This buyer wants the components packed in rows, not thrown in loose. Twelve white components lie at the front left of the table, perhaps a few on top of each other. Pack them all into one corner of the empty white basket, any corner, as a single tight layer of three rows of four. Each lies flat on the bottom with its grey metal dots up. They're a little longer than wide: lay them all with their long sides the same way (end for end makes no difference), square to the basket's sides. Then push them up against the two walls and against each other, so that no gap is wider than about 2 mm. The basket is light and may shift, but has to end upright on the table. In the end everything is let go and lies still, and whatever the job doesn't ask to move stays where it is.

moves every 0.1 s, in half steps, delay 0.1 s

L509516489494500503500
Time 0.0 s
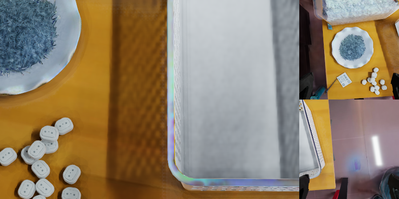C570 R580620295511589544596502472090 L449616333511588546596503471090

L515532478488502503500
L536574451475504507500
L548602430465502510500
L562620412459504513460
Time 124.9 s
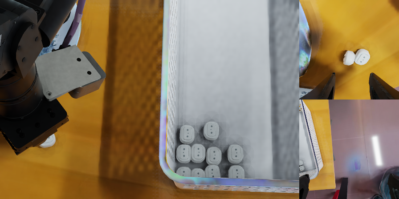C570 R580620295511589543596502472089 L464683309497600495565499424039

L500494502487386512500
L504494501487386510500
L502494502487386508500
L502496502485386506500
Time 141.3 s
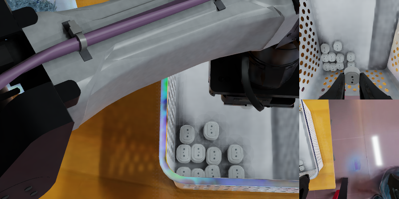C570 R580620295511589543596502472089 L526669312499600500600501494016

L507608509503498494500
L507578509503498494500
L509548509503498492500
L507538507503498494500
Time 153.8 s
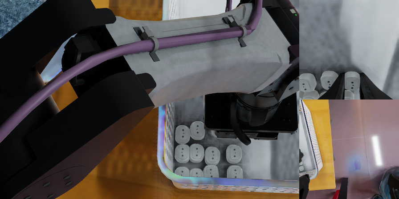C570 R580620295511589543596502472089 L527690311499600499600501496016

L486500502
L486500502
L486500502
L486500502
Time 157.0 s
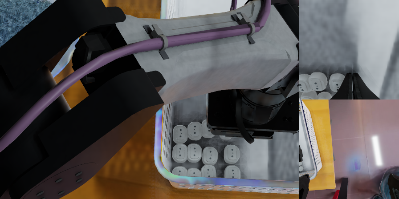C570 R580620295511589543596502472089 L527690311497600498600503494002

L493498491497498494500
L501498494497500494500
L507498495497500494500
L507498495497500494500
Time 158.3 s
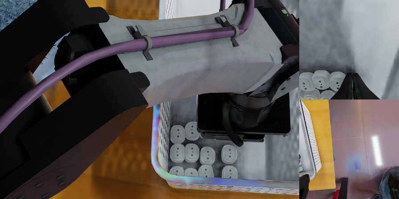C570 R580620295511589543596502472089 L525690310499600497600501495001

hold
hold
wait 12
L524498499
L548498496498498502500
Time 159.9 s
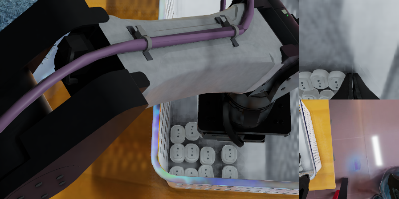C570 R580620295511589543596502472089 L525690310500600497600500495001

L548500484492498501500
L530516464485498506500
L491532441477498513500
L477534432473498513500
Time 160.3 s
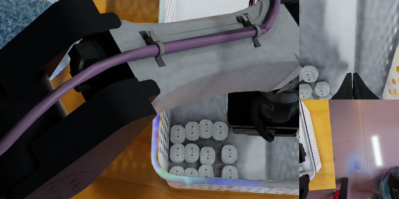C570 R580620295511589543596502472089 L534686310505600498600495494001

L471530447479498511500
L461530463483498510500
L461522477489498509500
L470510486492498503500
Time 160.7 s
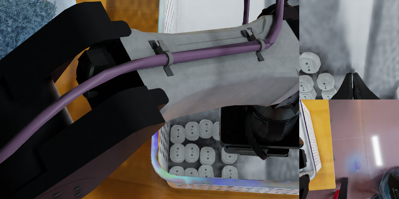C570 R580620295511589543596502472089 L531690304500600492600499494001

L476500489
L475500491
L475502495
L475504497
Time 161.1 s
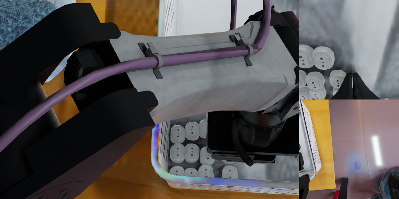C570 R580620295511589543596502472089 L527690303499600491600500494001

L481504496
L487504494
L493502495
L493504495
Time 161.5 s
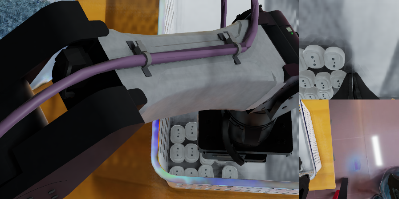C570 R580620295511589543596502472089 L525690303500600491600500494001

L493504495494500501500
L493504495494500501500
L493502495
L493502495
L523502491496500502500
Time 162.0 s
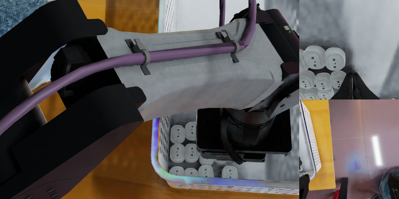C570 R580620295511589543596502472089 L525690303500599490600499494001

L551500490497498504500
L556500481488500503500
L540512469480500504500
L504522449475498509500
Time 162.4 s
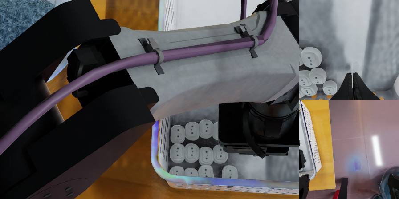C570 R580620295511589543596502472089 L532687303504599489600496494001

L487524445473498511500
L481520460481498510500
L474522471487498510500
L467522480491498511500
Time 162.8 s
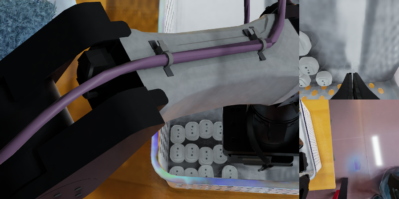C570 R580620295511589543596502472089 L532688299503598480600496494001

L468516486495498509500
L475506491
L477500495
L476500499
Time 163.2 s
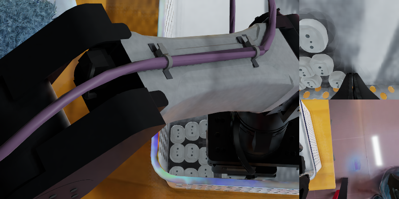C570 R580620295511589543596502472089 L527690296498597477600500494001

L478500503
L486500502
L494500503
hold
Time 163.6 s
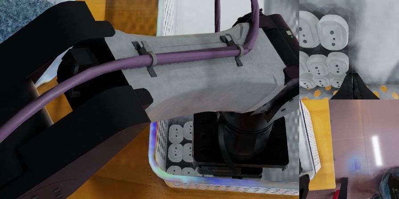C570 R580620295511589543596502472089 L523690296498597476600501495001

hold
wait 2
L503494506504510501500
L505488509508518503500
L508478519512530501500
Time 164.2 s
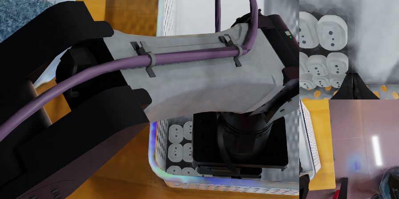C570 R580620295511589543596502472089 L523690296498597477600500493001

L511468525516538500500
L501460544524556499500
L491452560530570496500
L487452560528578495500
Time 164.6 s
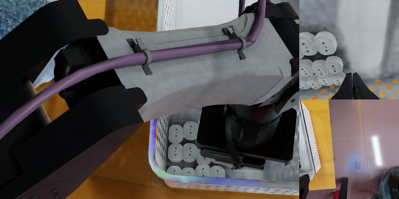C570 R580620295511589543596502472089 L525686300497599484597499475001

L489452556521582493500
L492460551516590496500
L495468545512598499500
L499470540510606499500
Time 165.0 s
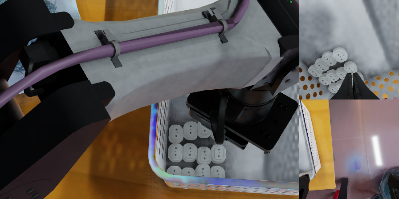C570 R580620295511589543596502472089 L523680307497600494580499440001

L501470538508608497500
L501468538506608497500
L501468540505608495500
L503470538505598495500
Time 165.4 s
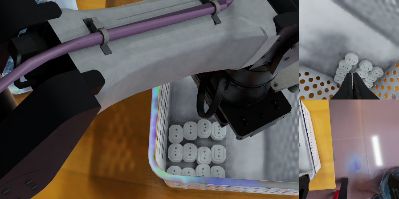C570 R580620295511589543596502472089 L523677312498600498541499409001

L504472534505590495500
L505476526505566495500
L508478519503546496500
L510482513504526498500
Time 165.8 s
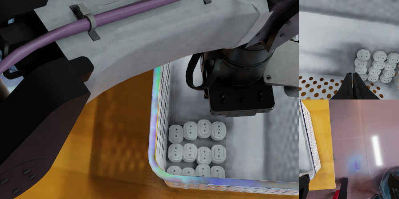C570 R580620295511589543596502472089 L522675316499600499504499400001

L511484511504514498500
L511488509504508498500
L509490507
L509492507
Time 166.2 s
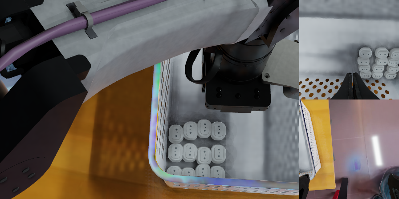C570 R580620295511589543596502472089 L522673316499600499496499400001

L509492505
L504496503
hold
hold
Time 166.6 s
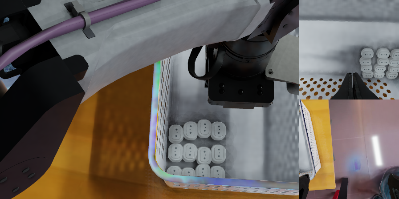C570 R580620295511589543596502472089 L523672317500600501494501400001

hold
L502514502
L502528502502502498500
L500552504
L496578502502504498500
L494574501
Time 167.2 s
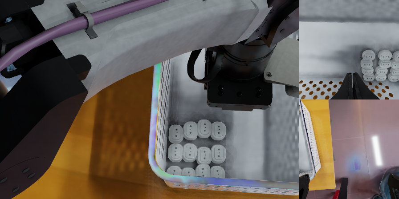C570 R580620295511589543596502472089 L523675317501600501494501400001

L496564502500502498500
L501550506
L501546506
L496550502
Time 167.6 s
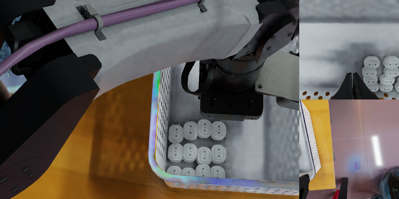C570 R580620295511589543596502472089 L523681317502600502492503400001

L494556497
L491558495497498504500
L491556493497498506500
L491546491497498504500
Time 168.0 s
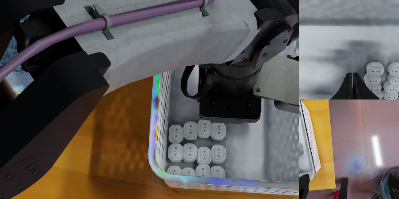C570 R580620295511589543596502472089 L523684318503600503492503400001

L492538487497498504500
L491532477
L490526469
L488524465
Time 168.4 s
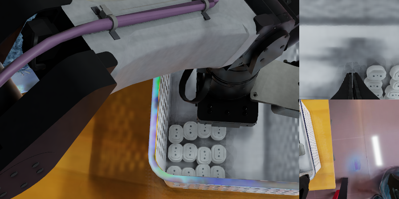C570 R580620295511589543596502472089 L522687317501600502492502400001

L491518463
L496508464
L498502468
L499498478
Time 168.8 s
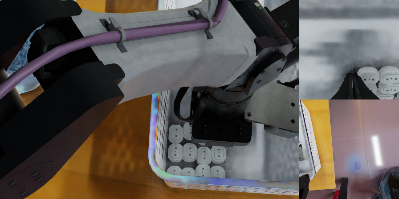C570 R580620295511589543596502472089 L520690312499600500492500400001

L500500486
L499502492
L499504494
L499502494
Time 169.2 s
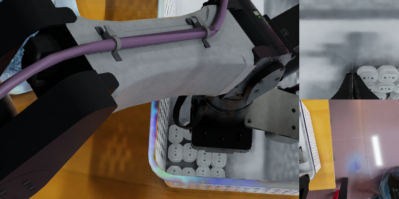C570 R580620295511589543596502472089 L520689310500600501492501400001

L499502494
L499502494
L501502496
L502500530500502500500
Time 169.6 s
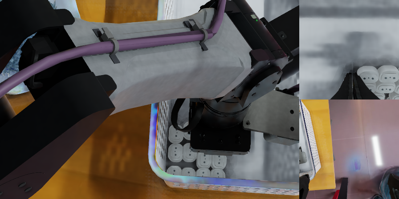C570 R580620295511589543596502472089 L520690310500600501493501400001

L500500566498502502500
L496500567499502508500
L485508554500502514500
L466520514497504523500
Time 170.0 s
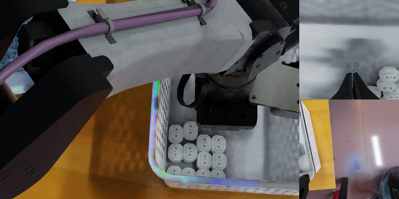C570 R580620295511589543596502472089 L522687318503600504495504400001

L457524493493504527500
L468522484495504521500
L479522478494504515500
L484522470495504511500
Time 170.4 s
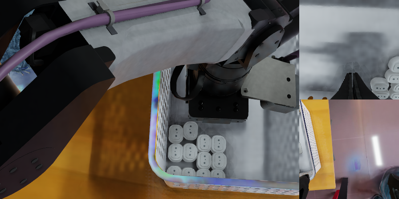C570 R580620295511589543596502472089 L518687319497600504495504400001

L483522464493502511500
L484516466495500509500
L490508471
L490504471
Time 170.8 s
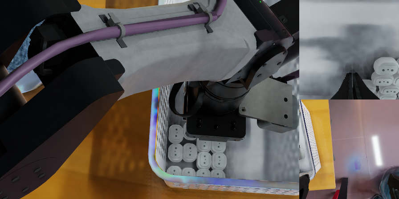C570 R580620295511589543596502472089 L517690313493600502493501400001

L492500471
L496498482
L497498492
hold
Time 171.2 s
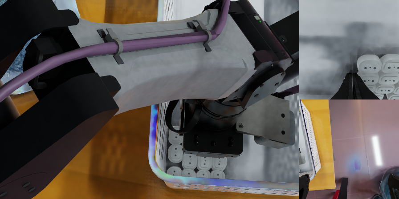C570 R580620295511589543596502472089 L516690309492600502493501400001

L496502499
L496502499
L496502499
L496502499
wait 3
L496500535498504502500
L496498569499504504500
L492498569499504512500
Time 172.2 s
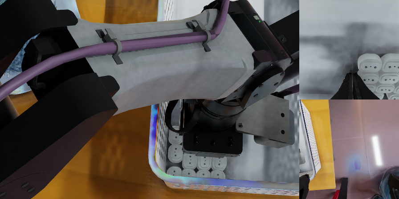C570 R580620295511589543596502472089 L516689311492600502493502400001

L487506554500502520500
L471516514497504527500
L465518494496504529500
L474516485497504521500
